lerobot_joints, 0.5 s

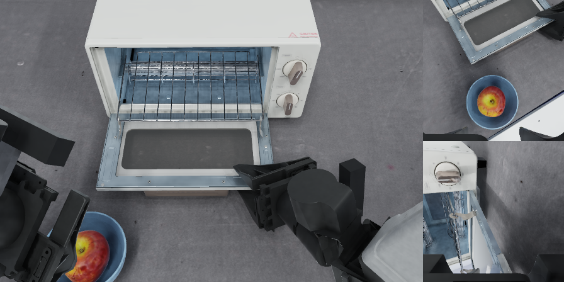R joints 44 102 20 55 22 101, 301 -44 42, 86 30 -42, -40 -13 -91, 38. L joints -30 50 53 -62 1 1, 154 205 148, 44 -28 -85, -52 -85 1, 73. Camera -26 17 594, 59 -3 -81, -4 -100 0
{"right_j1.pos": 43.8, "right_j2.pos": 102.0, "right_j3.pos": 20.0, "right_j4.pos": 55.4, "right_j5.pos": 21.8, "right_j6.pos": 101.5, "right_grip.pos": 52, "left_j1.pos": -30.4, "left_j2.pos": 50.0, "left_j3.pos": 52.9, "left_j4.pos": -61.7, "left_j5.pos": 1.4, "left_j6.pos": 0.6, "left_grip.pos": 99}

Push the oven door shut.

{"right_j1.pos": 44.1, "right_j2.pos": 99.6, "right_j3.pos": 19.6, "right_j4.pos": 55.5, "right_j5.pos": 22.5, "right_j6.pos": 100.4, "right_grip.pos": 54, "left_j1.pos": -30.5, "left_j2.pos": 50.0, "left_j3.pos": 53.0, "left_j4.pos": -61.8, "left_j5.pos": 1.2, "left_j6.pos": 0.6, "left_grip.pos": 100}
